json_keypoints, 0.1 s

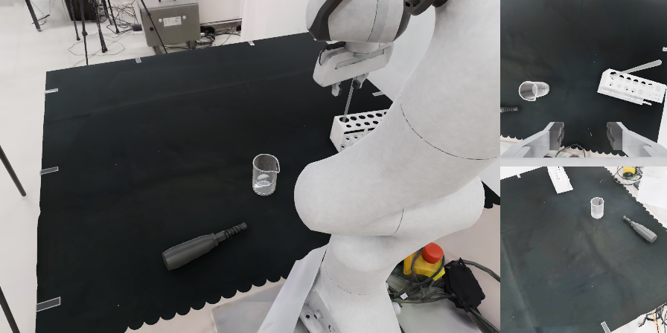R 377 -183 281, 0 0 -100, 17 -99 0, 50. Camera -240 299 750, 66 -25 -71, -34 -94 2
{"arm": {"points": [376.8, -182.9, 400.9, 371.0, -148.5, 280.9, 383.0, -217.2, 280.9]}}

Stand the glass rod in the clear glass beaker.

{"arm": {"points": [379.0, -219.2, 425.6, 372.3, -184.9, 305.5, 384.5, -254.1, 305.6]}}
